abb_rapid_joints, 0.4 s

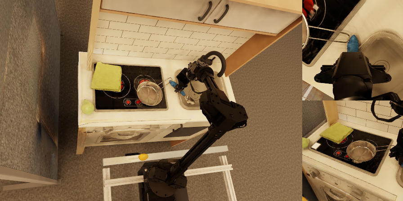R joints -22 24 10 1 53 -66, 325 -133 19, 0 0 -100, 68 -73 0, 21. Camera -7 251 700, 35 -34 -87, -10 -94 32
MoveAbsJ [-21.8,24.2,10.3,1.0,52.8,-65.9], vmax, fine, tool0;
g_MoveTo 20.8;

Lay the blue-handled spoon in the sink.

MoveAbsJ [-25.8,24.2,2.8,0.8,59.6,-69.3], vmax, fine, tool0;
g_MoveTo 0.0;
